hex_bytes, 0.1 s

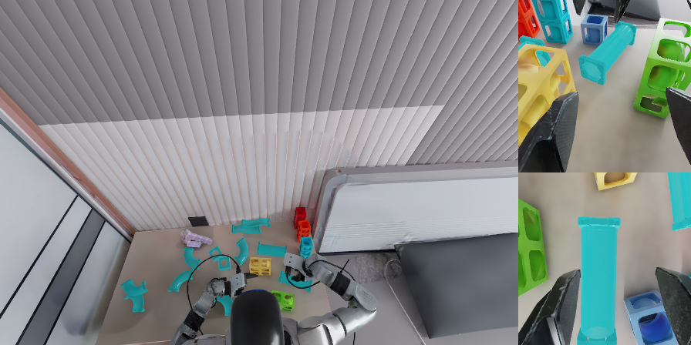R 111 961 301, -41 90 13, 30 -1 95, 53. L -40 957 250, 94 31 16, 17 0 -99, 59. Camera 1051, -2 75 66, 100 3 0

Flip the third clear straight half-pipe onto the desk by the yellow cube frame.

83582D7EB80080080056C800800800800800800440
